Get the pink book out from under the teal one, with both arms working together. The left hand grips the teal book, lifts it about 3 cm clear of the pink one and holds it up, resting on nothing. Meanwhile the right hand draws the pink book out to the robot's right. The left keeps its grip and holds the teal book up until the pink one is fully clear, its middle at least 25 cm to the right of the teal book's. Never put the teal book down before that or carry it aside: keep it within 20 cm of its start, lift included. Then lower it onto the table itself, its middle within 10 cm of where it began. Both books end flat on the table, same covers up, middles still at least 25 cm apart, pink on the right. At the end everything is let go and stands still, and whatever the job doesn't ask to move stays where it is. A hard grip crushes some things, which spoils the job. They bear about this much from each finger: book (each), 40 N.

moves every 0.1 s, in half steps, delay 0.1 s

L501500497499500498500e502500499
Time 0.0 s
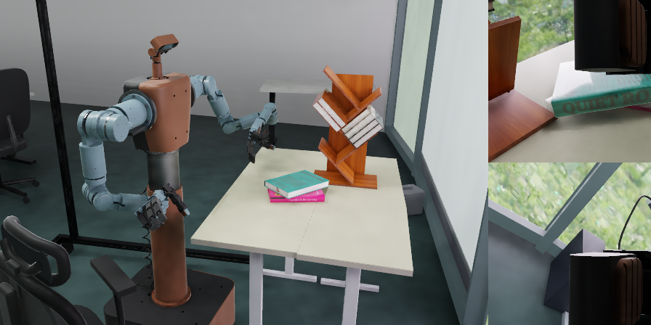C521 R440687605574562474534499594145e370682638 L532687797587539469465503406147e482671846

L506502487502504493500e503500497
L515504477503508486500e511496494
L520502469503512480500e514496491
L525502463505516474500e517492489
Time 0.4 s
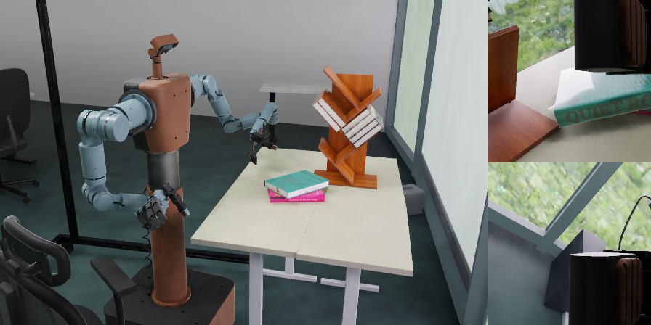C521 R440687605574562474534499594145e370682638 L536687793589530465461509408147e484670845

L531502456507518467500e519490489
L533500451508522463500e520490486
L532498449511526460500e524486485
L531498446511528455500e525484486
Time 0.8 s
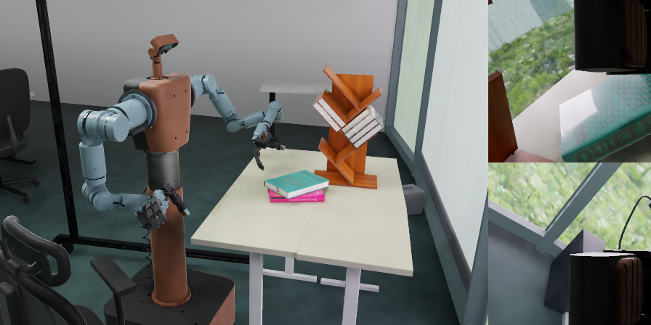C521 R440687605574562474534499594145e370682638 L543687785588511454453524415147e488668843

L529496446513532455500e525484486
L526496450514536452500e527480486
L522494451514538452500e525480486
L519496454517540453500e525478486
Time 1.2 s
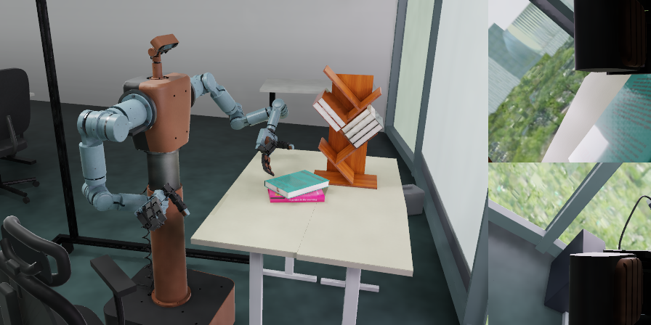C521 R440687605574562474534499594145e370682638 L550686775573486433447551432147e494663840

L517496460517540455500e524478489
L512498463516538458500e520480490
L510498469517538460500e518482491
L506500476516536464500e516482492
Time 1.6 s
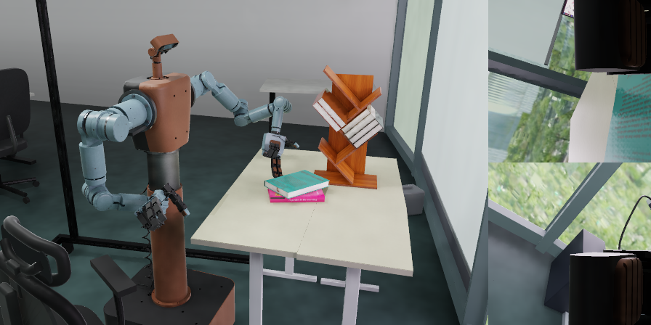C521 R440687605574562474534499594145e370682638 L554685766538476411454579459147e499658838

L506500481515530471500e512484493
L503502484513526478500e511486494
L502500489509518484500e507490495
L498500490505510490500e503498497
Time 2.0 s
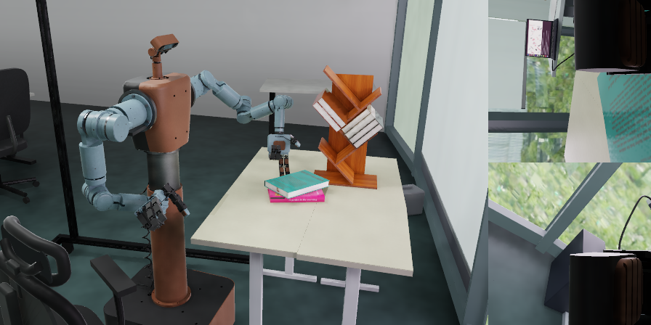C521 R440687605574562474534499594145e370682638 L556685764517481403463590475147e502655837

L495502493503506497500e499500498
L493502494
L495502493
L496504495
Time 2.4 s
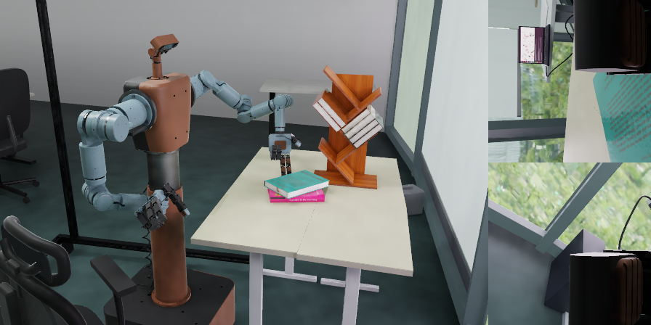C521 R440687605574562474534499594145e370682638 L556685764515482403464591478147e503654836

L494504496
L495502498
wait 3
L500512496507490502488
L500524494516480503488
L497514493511490500500
L499512492509490501490
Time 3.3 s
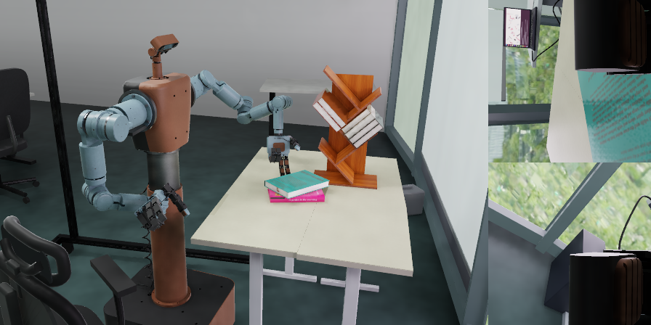C521 R440687605574562474534499594145e370682638 L556688763523489403465592481133e503655833

L500520494514482503490
L497514493511488500500
L499512492509490501490
L500516494511488502490
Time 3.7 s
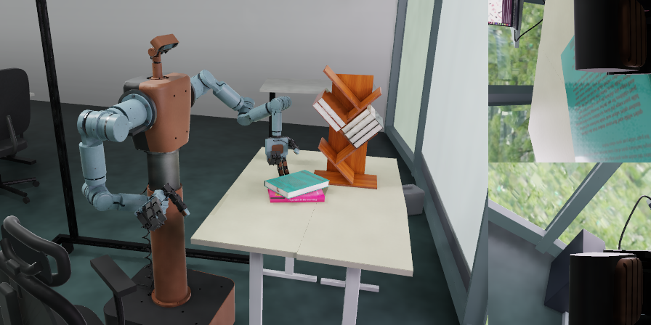C521 R440687605574562474534499594145e370682638 L556692762533497406465593485120e503656829

L500514494511488502500
L498508494507492502500
L497508497504496500495
L498512501504494500495
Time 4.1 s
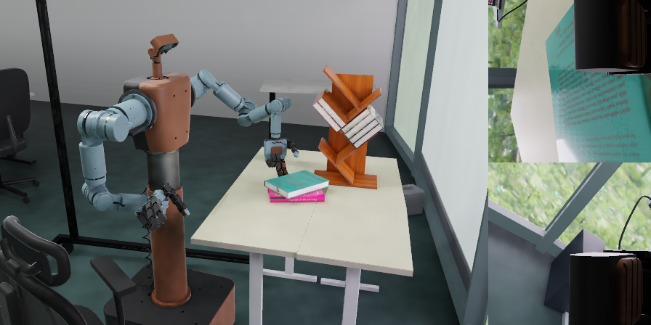C521 R440687605574562474534499594145e370682638 L556694761541504409465593489112e504656825

L499512503504494500500
L498510501504496500500
L497508503
L498506505
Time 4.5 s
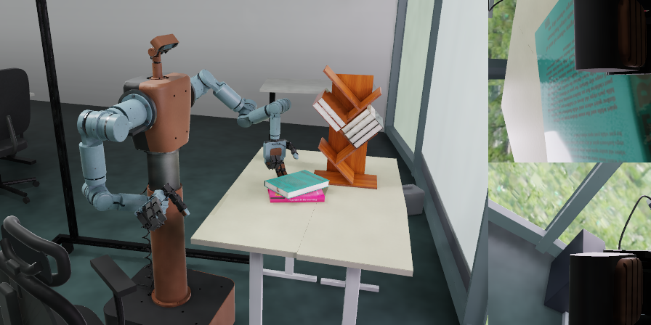C521 R440687605574562474534499594145e370682638 L556696762544507411465593490108e503656823

L498506507
L498506505
L498506505
L498504505
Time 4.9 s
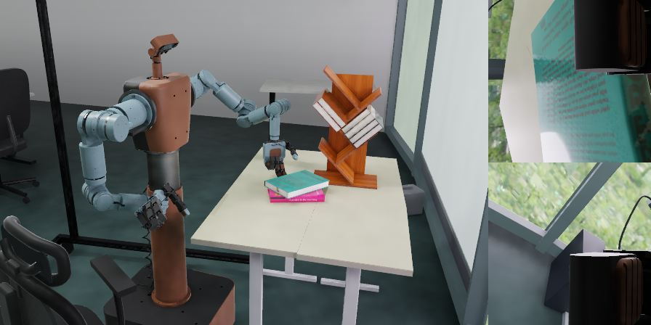C521 R440687605574562474534499594145e370682638 L555697762544507411465593491104e503657824

L500504504
L499504503
L499504503
L499504503
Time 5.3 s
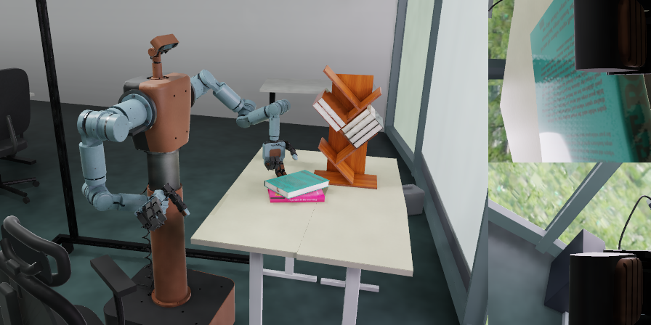C521 R440687605574562474534499594145e370682638 L555698763544507411466593490101e502657825

L497504503
L500504504
L500504504
L497504503500500500505
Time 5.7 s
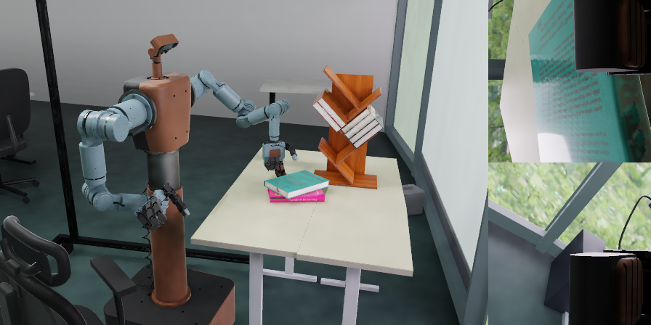C521 R440687605574562474534499594145e370682638 L555698763544507411466593490099e502658826

L497504503500500500506
L500504504500500500506
L500504504500500500506
L499504503500500500507
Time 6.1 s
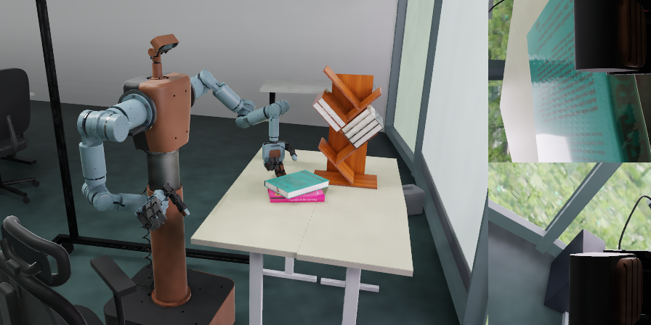C521 R440687605574562474534499594145e370682638 L555699764544506410466593490096e502658826

L499502503500500500507
L498500501500500500508
L500502500501500502508
L501502502501500502508
